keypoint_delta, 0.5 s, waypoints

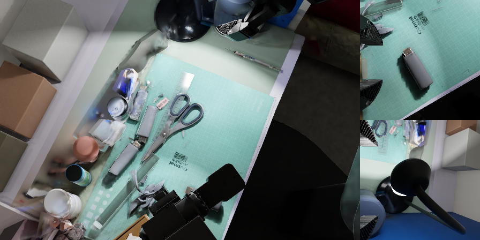R 88 678 383, -54 82 20, 29 -4 96, 105. L -10 826 -4, 0 100 5, 57 4 -82, 57. Camera 878, 0 97 23, 100 0 0

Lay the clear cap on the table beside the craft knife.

L484498475506500493488502491
